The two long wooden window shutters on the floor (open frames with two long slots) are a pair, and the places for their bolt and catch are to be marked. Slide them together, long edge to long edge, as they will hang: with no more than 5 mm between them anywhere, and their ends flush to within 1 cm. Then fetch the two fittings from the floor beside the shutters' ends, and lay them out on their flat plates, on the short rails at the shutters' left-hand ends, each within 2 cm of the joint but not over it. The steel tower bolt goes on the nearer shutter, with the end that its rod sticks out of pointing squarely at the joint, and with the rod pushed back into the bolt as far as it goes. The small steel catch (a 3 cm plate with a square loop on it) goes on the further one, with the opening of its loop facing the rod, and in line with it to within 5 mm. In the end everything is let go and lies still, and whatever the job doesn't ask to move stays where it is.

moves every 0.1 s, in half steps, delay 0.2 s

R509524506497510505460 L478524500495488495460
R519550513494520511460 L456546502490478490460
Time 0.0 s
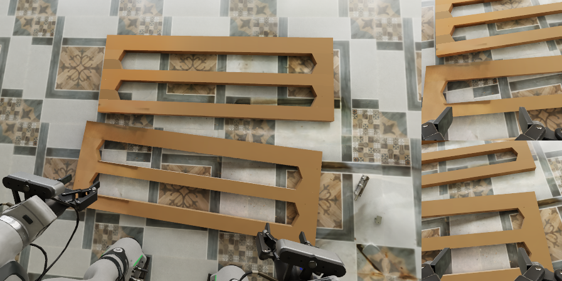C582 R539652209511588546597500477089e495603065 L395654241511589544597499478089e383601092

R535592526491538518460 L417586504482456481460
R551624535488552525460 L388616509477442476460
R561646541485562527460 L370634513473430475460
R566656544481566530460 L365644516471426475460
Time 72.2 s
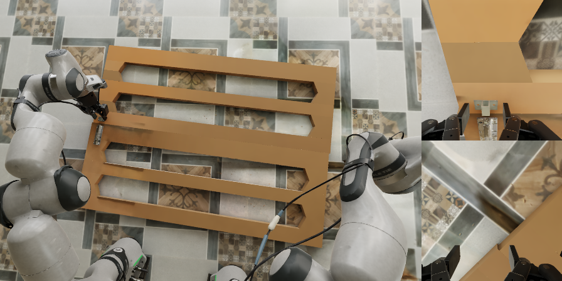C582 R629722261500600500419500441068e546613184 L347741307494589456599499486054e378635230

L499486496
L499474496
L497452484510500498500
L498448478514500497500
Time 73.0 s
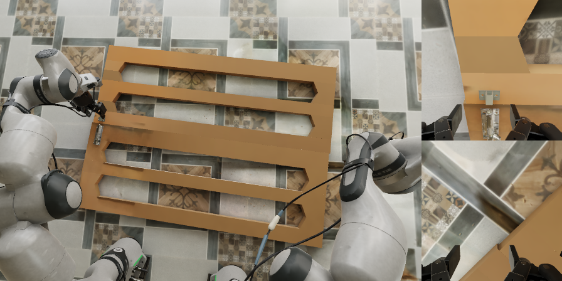C582 R629722261500600500419500441068e546613184 L346734308494593465599501487068e379623225

L506452385530502488500
L505466377530504488500
L504474381532504488500
L499476423527504493500
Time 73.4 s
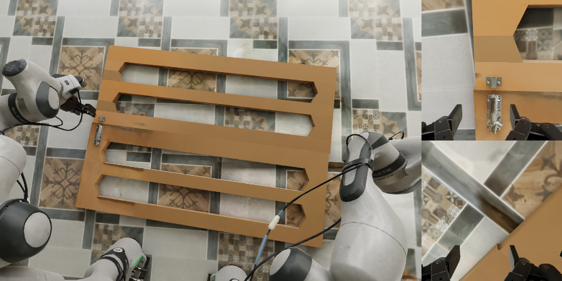C582 R629722261500600500419500441068e546613184 L345719304496599487599502487068e380600210

L497474454517504495500
L496478480510504498500
L496488501506504499500
L492494510506504499500
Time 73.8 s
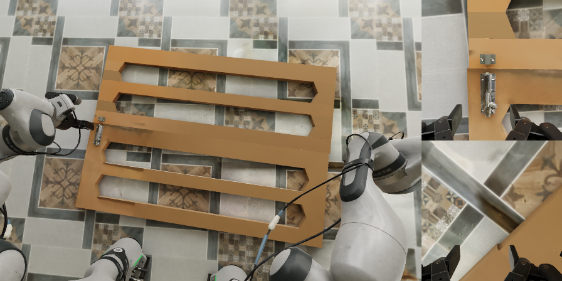C582 R629722261500600500419500441068e546613184 L346717291500600498599500487068e380589197

L492498512
L492498510
L491498508
L493498505
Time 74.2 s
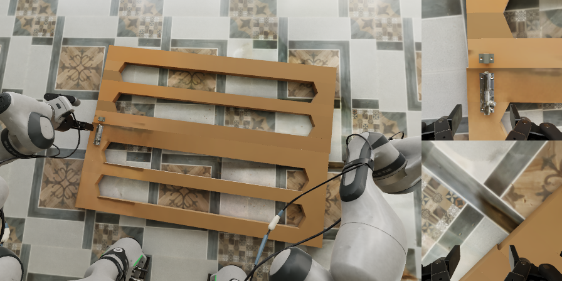C582 R629722261500600500419500441068e546613184 L346716291500600500599500486068e380587195

L495500505
L497500505
L499500504
L501500506
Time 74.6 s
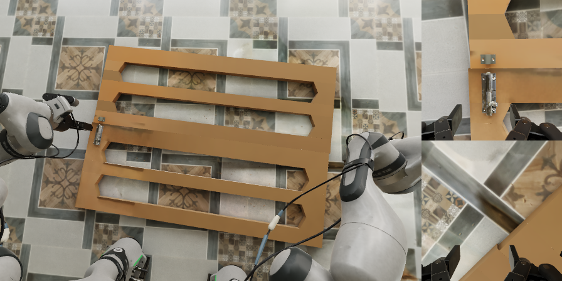C582 R629722261500600500419500441068e546613184 L345716291500600501599500485068e380587195

L501500504
hold
hold
hold
hold
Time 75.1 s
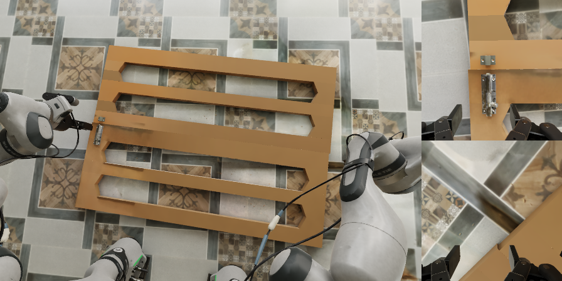C582 R629722261500600500419500441068e546613184 L345716292500600501599500485068e380587195

hold
hold
hold
hold
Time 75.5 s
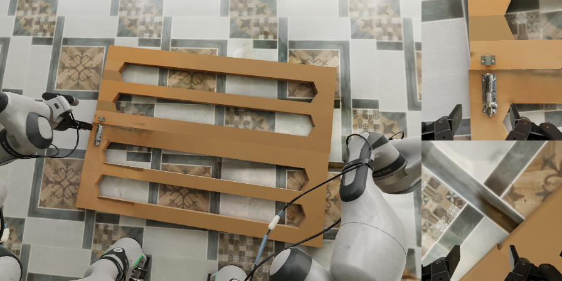C582 R629722261500600500419500441068e546613184 L345716292500600501599500485068e380587195

hold
hold
hold
hold
